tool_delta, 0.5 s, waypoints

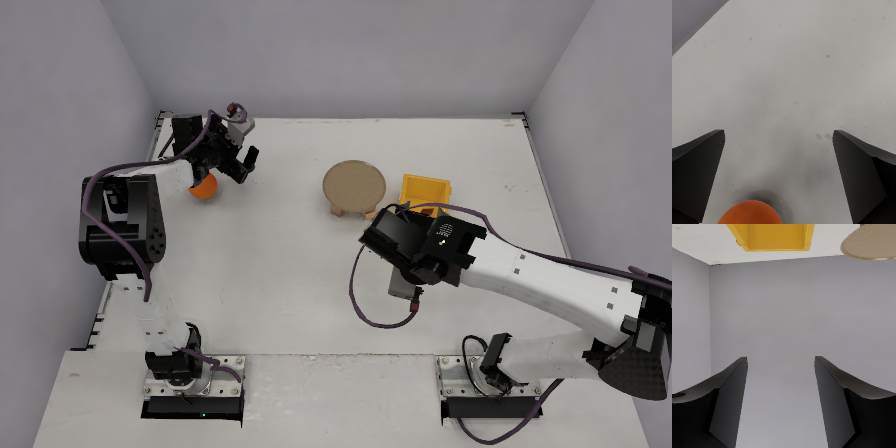R 171 627 382, 20 70 69, -97 3 26, 56. L -253 772 641, 41 54 74, 76 25 -60, 92. Camera 870, 0 87 49, 100 0 0

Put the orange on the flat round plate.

R500500500500500500501 L475464446525473452499
